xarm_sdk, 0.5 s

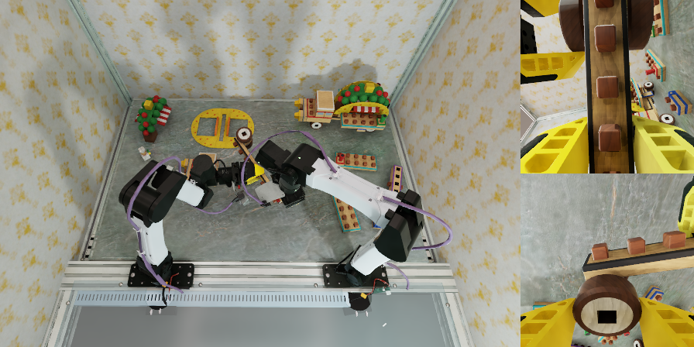R 214 -81 177, 22 1 -97, 88 42 21, 51. L 288 -5 159, 9 -100 3, 25 -1 -97, 31. Camera -165 3 954, 49 -1 -87, 0 -100 1
right.set_servo_cartesian([214.0, -80.7, 177.3, 167.9, 4.7, 114.5])
right.set_gripper_position(464)
left.set_servo_cartesian([287.8, -4.6, 159.5, -88.3, 14.2, -174.5])
left.set_gripper_position(285)

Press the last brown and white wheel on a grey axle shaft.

right.set_servo_cartesian([213.7, -80.4, 176.7, 168.2, 4.9, 114.5])
right.set_gripper_position(83)
left.set_servo_cartesian([287.8, -4.6, 165.8, -87.1, 15.3, -174.2])
left.set_gripper_position(0)
